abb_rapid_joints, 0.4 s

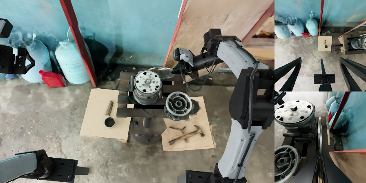R joints 5 128 99 -59 -49 -88, 419 -149 80, -4 75 -65, 100 6 1, 6. L joints 13 76 97 -83 7 12, 273 351 310, 48 -1 -88, -2 -100 0, 98. Camera 7 -26 760, 41 4 -91, 9 -100 0
T_ROB_R: MoveAbsJ [4.9,128.0,98.9,-59.2,-48.9,-88.4], vmax, fine, tool0;
T_ROB_R: g_MoveTo 5.9;
T_ROB_L: MoveAbsJ [12.9,76.2,97.4,-83.4,6.8,12.2], vmax, fine, tool0;
T_ROB_L: g_MoveTo 98.2;

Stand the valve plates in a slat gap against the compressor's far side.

T_ROB_R: MoveAbsJ [8.3,125.7,91.6,-49.5,-49.3,-83.4], vmax, fine, tool0;
T_ROB_R: g_MoveTo 0.0;
